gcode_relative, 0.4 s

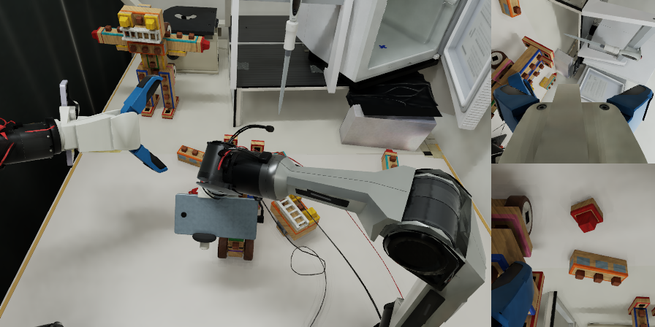R 329 -15 111, 52 -4 -85, 8 100 1, 29. L 358 101 257, 54 -79 -29, 47 0 88, 47. Camera -136 -16 705, 66 -5 -75, -3 -100 5

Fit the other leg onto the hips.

T1 G91 G1 X-0.6 Y-4.3 Z-0.5 A0.0 B0.0 C0.0 S0.0
T2 G91 G1 X0.0 Y0.0 Z0.0 A0.0 B0.0 C0.0 S47.6
